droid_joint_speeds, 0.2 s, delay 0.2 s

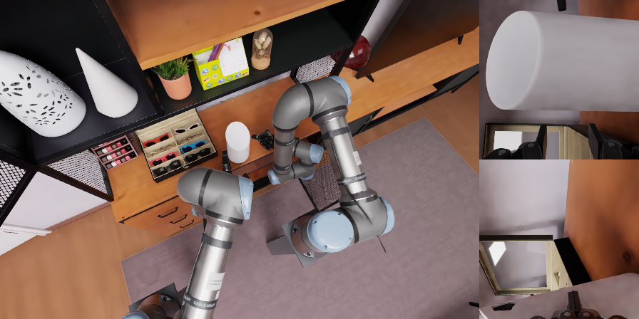R joints -99 -164 -124 84 134 81, 507 -330 -353, 76 58 -29, -31 -6 -95, 0. L joints -131 -168 -103 83 113 83, 479 -163 -356, 94 -31 -14, -15 -2 -99, 44. Camera 53 -28 644, 35 -17 -92, -44 -90 0

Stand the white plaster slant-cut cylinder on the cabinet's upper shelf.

[0.01, -0.04, 0.05, 0.06, 0.00, 0.06, 0.99, 0.01, -0.02, 0.03, 0.02, 0.00, 0.02, 0.50]
